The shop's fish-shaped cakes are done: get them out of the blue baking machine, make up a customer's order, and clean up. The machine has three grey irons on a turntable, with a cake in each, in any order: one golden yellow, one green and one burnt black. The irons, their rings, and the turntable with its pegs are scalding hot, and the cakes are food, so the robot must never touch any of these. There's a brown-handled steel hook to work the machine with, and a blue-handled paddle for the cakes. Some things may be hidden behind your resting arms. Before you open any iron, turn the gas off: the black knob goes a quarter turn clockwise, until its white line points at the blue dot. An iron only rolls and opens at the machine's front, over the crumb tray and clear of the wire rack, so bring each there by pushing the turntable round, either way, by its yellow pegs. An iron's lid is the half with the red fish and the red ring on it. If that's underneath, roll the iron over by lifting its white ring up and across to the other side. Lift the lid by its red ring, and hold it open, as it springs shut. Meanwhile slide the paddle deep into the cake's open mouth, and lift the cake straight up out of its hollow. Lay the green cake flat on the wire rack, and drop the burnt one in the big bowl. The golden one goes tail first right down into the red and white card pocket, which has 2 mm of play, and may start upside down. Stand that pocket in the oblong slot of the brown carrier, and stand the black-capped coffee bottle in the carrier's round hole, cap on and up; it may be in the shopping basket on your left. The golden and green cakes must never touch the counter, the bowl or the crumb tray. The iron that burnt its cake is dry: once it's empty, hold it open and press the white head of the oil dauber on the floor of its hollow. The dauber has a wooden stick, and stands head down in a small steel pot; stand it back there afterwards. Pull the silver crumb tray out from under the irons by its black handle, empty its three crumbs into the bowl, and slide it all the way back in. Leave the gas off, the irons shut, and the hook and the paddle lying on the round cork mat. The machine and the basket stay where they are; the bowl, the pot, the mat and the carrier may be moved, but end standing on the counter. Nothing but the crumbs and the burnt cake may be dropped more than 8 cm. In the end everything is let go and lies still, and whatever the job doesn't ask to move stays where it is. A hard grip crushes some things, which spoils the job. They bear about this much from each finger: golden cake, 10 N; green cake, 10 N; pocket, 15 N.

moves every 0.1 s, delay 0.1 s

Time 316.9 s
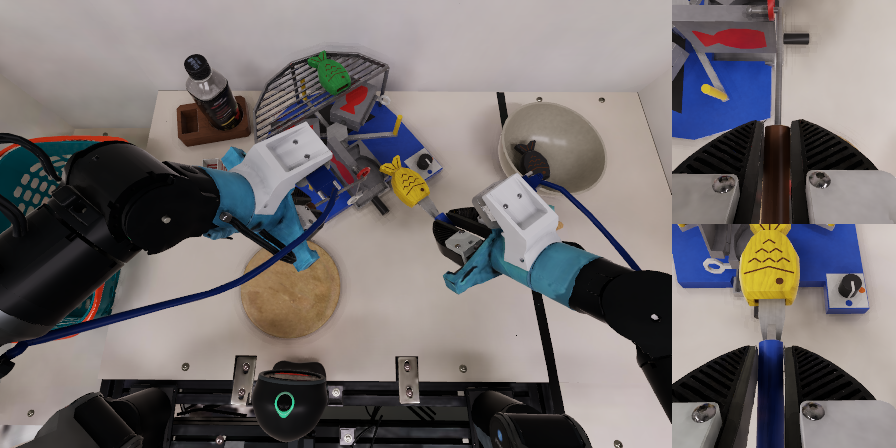C572 R544615287462575554581499558016 L492606288541587528559498419015

R515505469497499501490 L510500507
R518505467497499502490 L520500514
R515504471497499502490 L521501514
R505504481498498502490 L524509515
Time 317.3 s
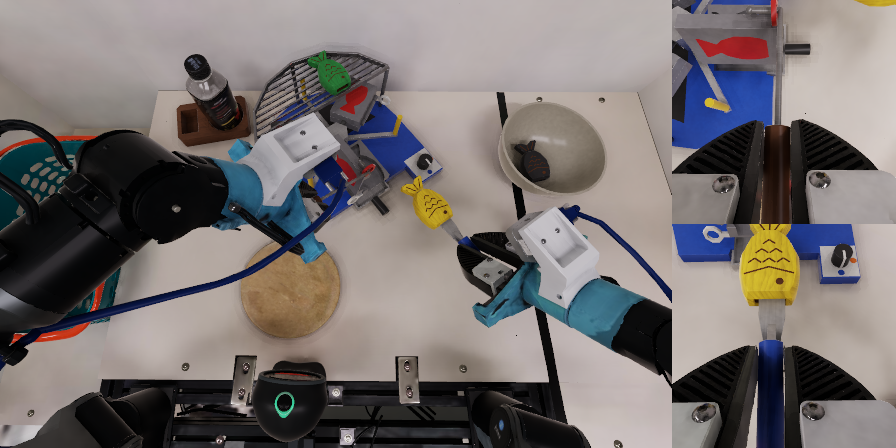C572 R551615278463576554582500557016 L495606291542586529559498419015

R498504491498498502490 L527514517
R496504496 L529522519
R496504497 L528528519
R496504497 L522533515
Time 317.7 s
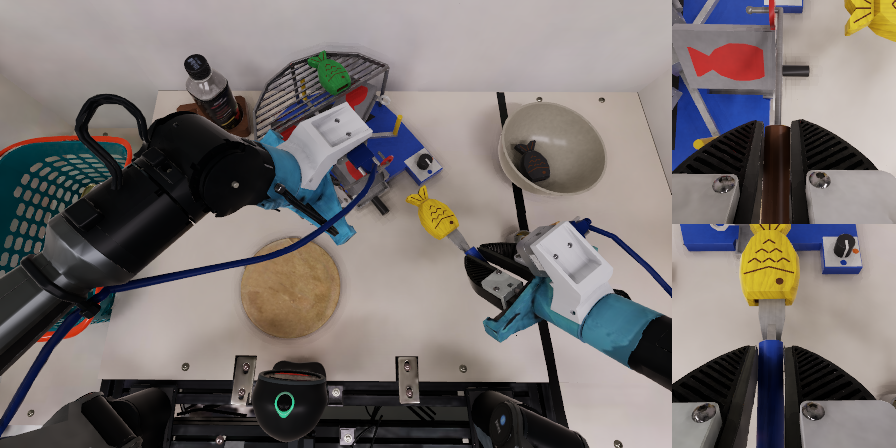C572 R553615275462576553581500559016 L504610297542587528559497419015

R496504497 L517535512
R497503498 L512530508
R498502499 L509526504
R499502499 L506518502
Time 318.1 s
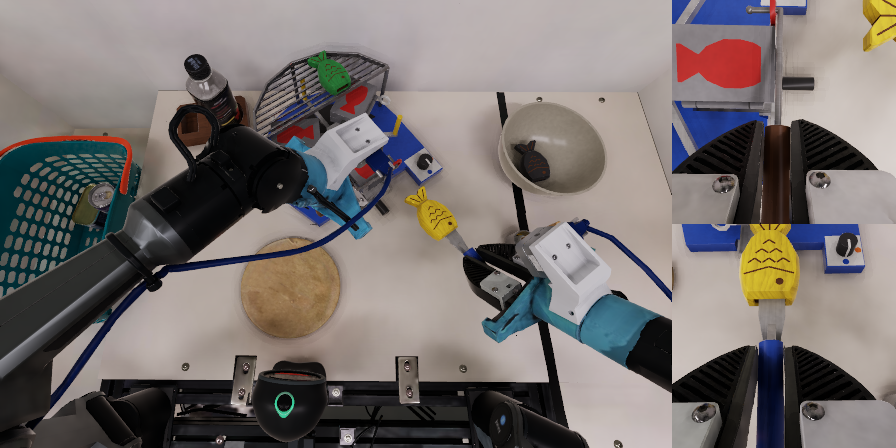C572 R552615275461576553581501559016 L509620300541587528559498419015

L504511500
L511507488
L518505477
L506508468500506498490
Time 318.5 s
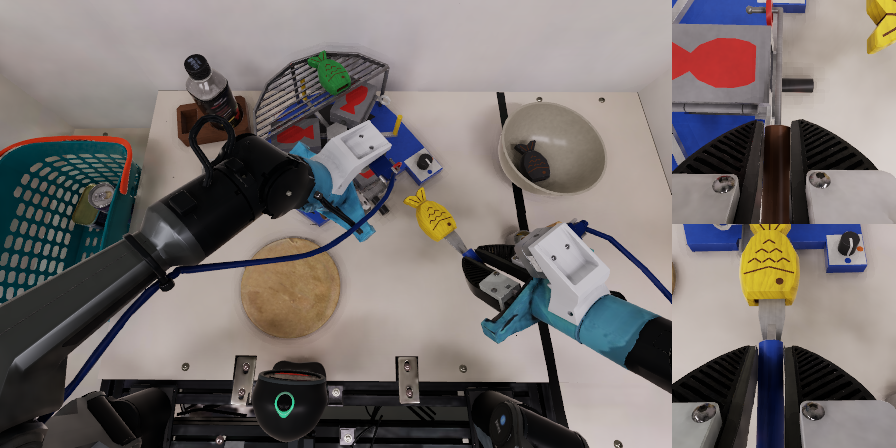C572 R552615274461576552581502559016 L511622299541587528559498419015

L490509465499511496490
L483508472499512496490
L478507476499513496490
L474507476500514496490
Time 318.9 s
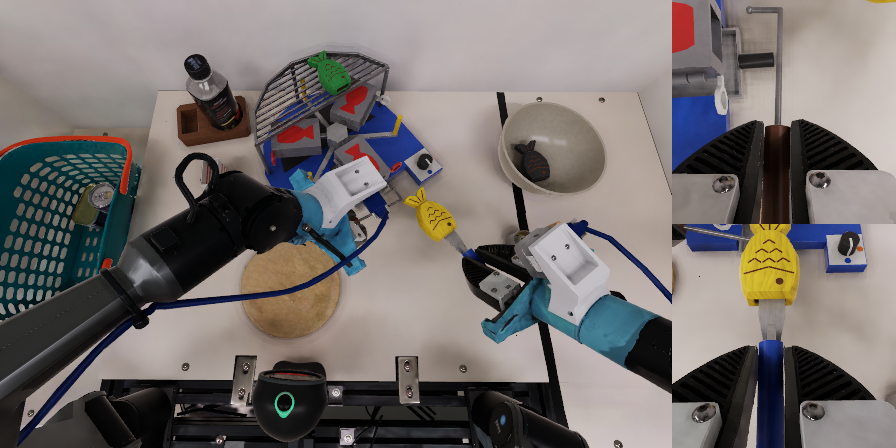C572 R552615274461576552581502559016 L508625288547586521550494414015

L472508475500515496490
L471509473500516496490
L470509472499516495490
L471510470498516495490
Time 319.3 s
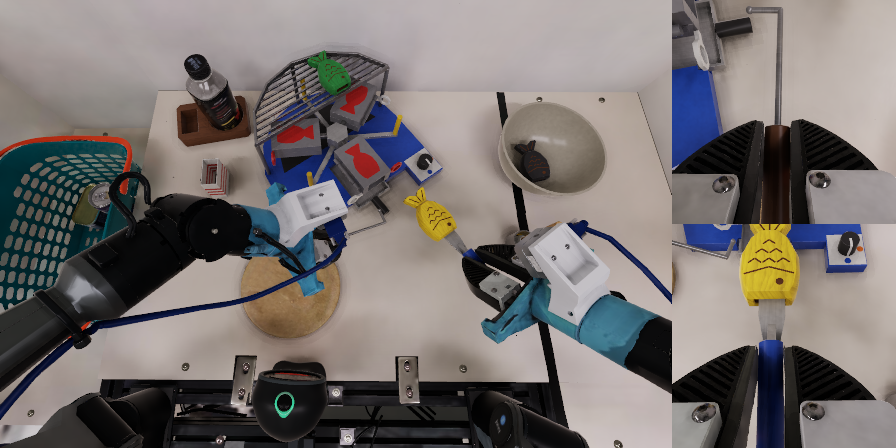C572 R552615274461576552581502559016 L499626281554583514536493407015

L470510467497517495490
L470510465496518495490
L471509466496518495490
L471510464495518495490
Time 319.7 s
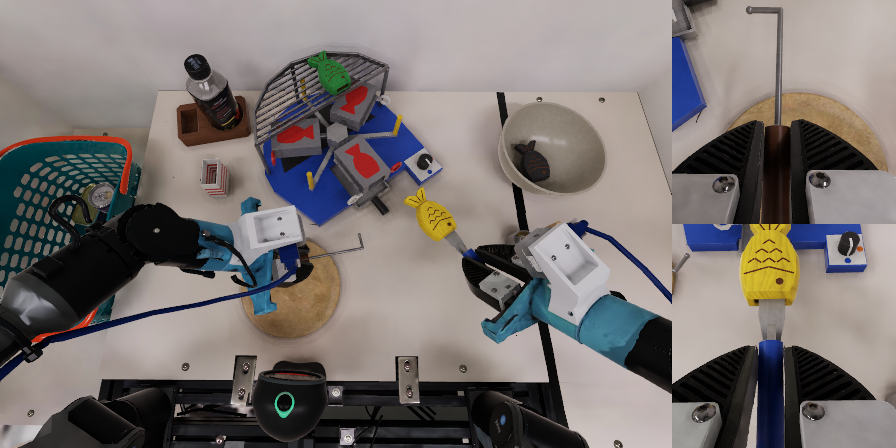C572 R552615274461576552581502559016 L488629273560580504520491402015

L472511465495518495490
L474511466496517495490
L484508473496513496490
L492512480496508497490
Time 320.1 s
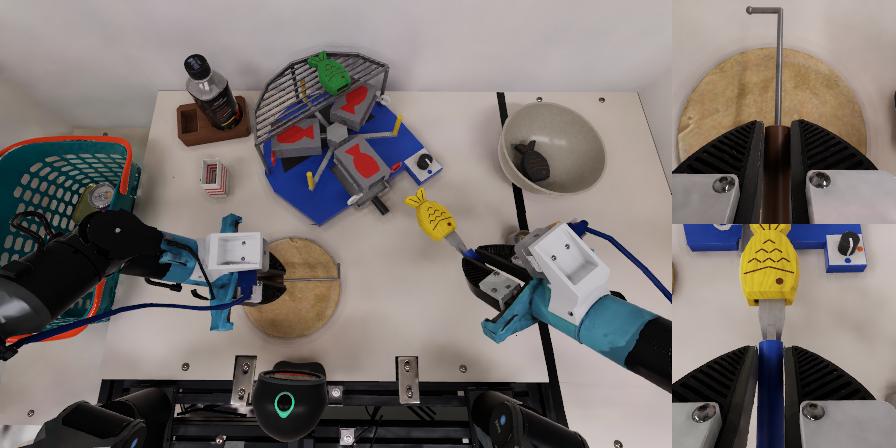C572 R552615274461576552581502559016 L478632266563578492502488401015

L498516486496504498490
L499519487496503498490
L499520490496502499490
L499518492496502499490
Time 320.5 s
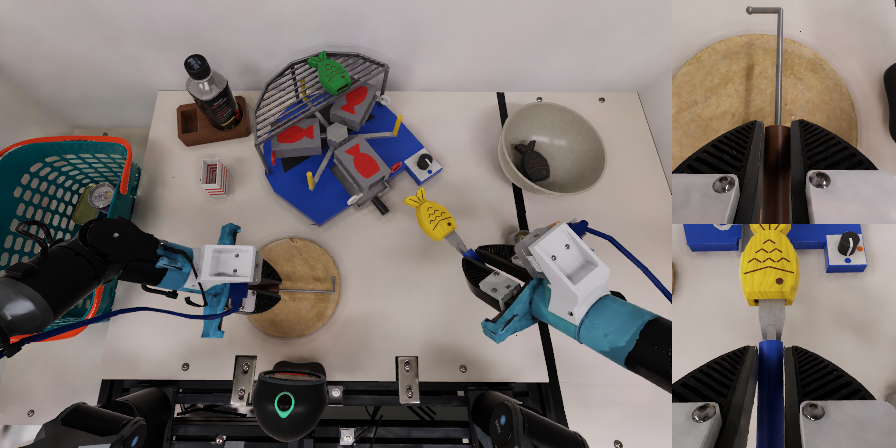C572 R552615274461576552581502559016 L476636263564576489497488401015

L500515492496501499490
L500512492496501500490
L500511492496502501490
L501512492497503501490
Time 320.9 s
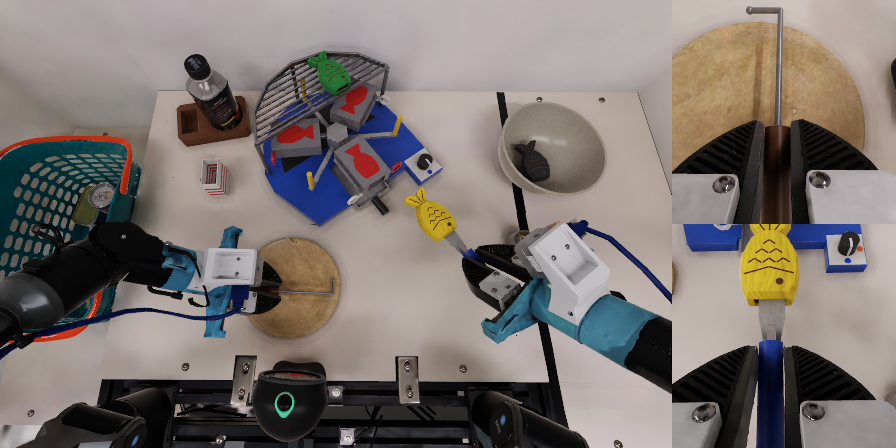C572 R552615274461576552581502559016 L476639263564576489496488401015

L501513492497504501490
L501512492497504501490
L501509491497503501490
L502506491497502500490
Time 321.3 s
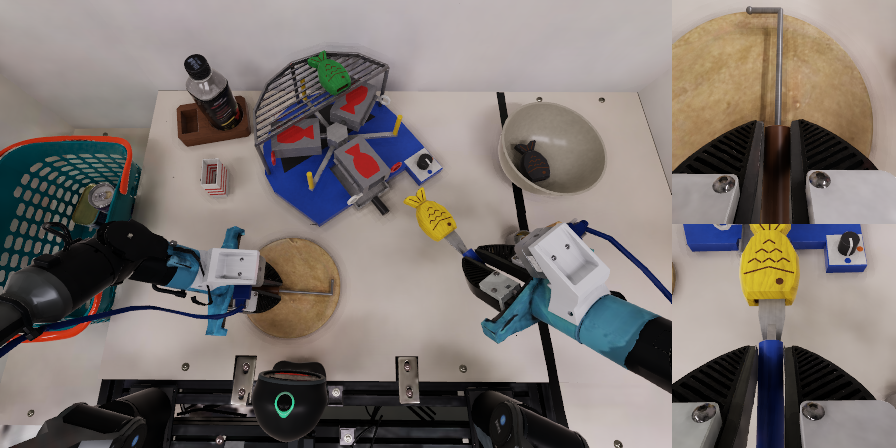C572 R552615274461576552581502559016 L475641263562577488495489401015

L502505491496501500490
L501505490496501500490
L502505490496501500490
L501504492496501500490
